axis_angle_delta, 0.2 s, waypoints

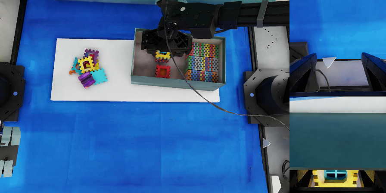R 141 -83 44, 0 1 -100, -8 -100 -1, 47. L -160 347 129, -1 -2 -100, -100 2 1, 58. Camera -130 10 655, 20 -5 -98, 1 -100 6

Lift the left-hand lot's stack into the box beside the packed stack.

right position: 0.0 -0.4 -0.9; rotation: -0.90 0.41 -0.16 1.2; gripper: 3.6
left position: 0.0 0.1 0.0; rotation: -0.19 -0.56 0.81 0.6; gripper: 5.8
